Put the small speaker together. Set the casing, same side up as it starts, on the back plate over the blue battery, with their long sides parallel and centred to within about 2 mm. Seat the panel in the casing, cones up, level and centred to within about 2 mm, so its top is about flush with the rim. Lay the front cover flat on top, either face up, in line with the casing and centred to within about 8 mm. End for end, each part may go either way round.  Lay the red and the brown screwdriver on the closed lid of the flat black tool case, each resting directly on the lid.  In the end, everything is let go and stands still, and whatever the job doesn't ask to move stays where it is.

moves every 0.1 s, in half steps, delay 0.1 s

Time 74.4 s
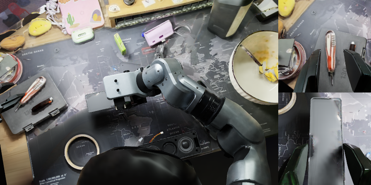C579 R487665279440579485476500597046e547626253 L429660280552568552572498430031e419614214

hold
R517500485
R533498467
R546498452
R543494442
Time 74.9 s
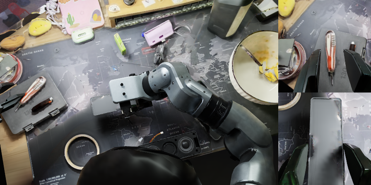C579 R492665276441579485477501597046e551626251 L429660280552568552572498430031e419614214

R547492444
R547492442500496502490
R545492444
R543492440
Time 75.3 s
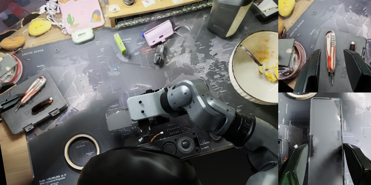C579 R501664267442580485476501597046e562626243 L429660280552568552572498430031e419614214

R547494442
R547494442
R543492442500496504490
R545492444
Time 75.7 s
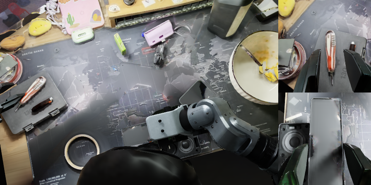C579 R511664257442580484476501597046e571623233 L429660280552568552572498430031e419614214

R541494444500496504490
R542498446
R527512460e516488448
R514524475e503506466
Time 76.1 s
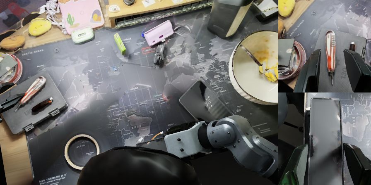C579 R519663248441579484475502597046e577618223 L429660280552568552572498430031e419614214

R505532492
R510534495
R505532492
R505532490
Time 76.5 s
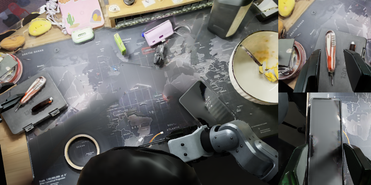C579 R520667247440579485474499597046e577619220 L429660280552568552572498430031e419614214

R503524490
R503516488
R503510488496500498514
R501510488496500500513
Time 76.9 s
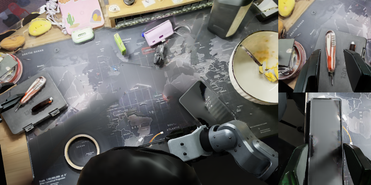C579 R520669247440579485474499597047e577620220 L429660280552568552572498430031e419614214

R501510488496500500509
R503510488
R503508492
R501504494
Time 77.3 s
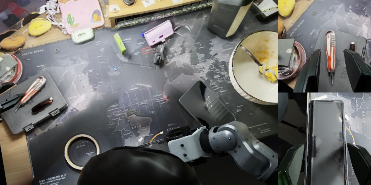C579 R520670246440578484474500596057e577620220 L429660280552568552572498430031e419614214

R502484498
R500464498
R500444498
R496434498
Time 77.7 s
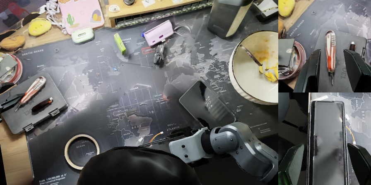C579 R521667246441579484474500597057e578618219 L429660280552568552572498430031e419614214

R496434500
R496436500
R498458500
R498478500
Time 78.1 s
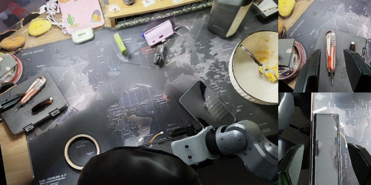C579 R521657246441579484474500597057e579613220 L429660280552568552572498430031e419614214

R498492500
hold
hold
hold
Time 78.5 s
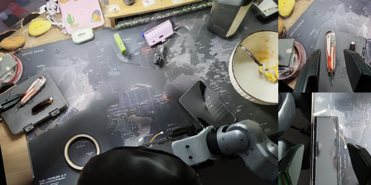C579 R521656246440578484474500597057e579612220 L429660280552568552572498430031e419614214

hold
hold
hold
hold
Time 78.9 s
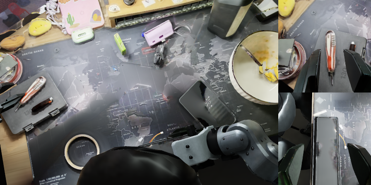C579 R521655246440578484474500597057e580612220 L429660280552568552572498430031e419614214

hold
hold
hold
hold
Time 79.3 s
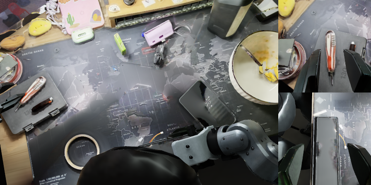C579 R521655246440578484474500597057e580612220 L429660280552568552572498430031e419614214

hold
hold
hold
hold
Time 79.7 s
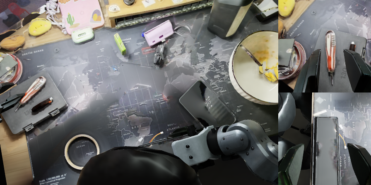C579 R521655246440578484474500597057e580612220 L429660280552568552572498430031e419614214

hold
hold
hold
hold
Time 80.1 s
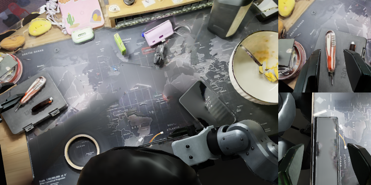C579 R521655246440578484474500597057e580612220 L429660280552568552572498430031e419614214

done
